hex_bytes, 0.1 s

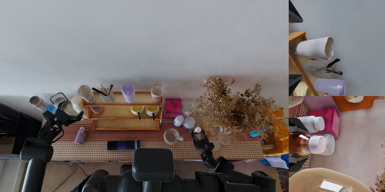R 337 1182 260, -22 17 96, 98 0 22, 47. L -384 920 347, 53 17 83, 84 1 -54, 103. Camera 1302, -1 92 40, 100 1 0

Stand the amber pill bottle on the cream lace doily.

79E87582B7C37FB80BFD6800800800800800800086
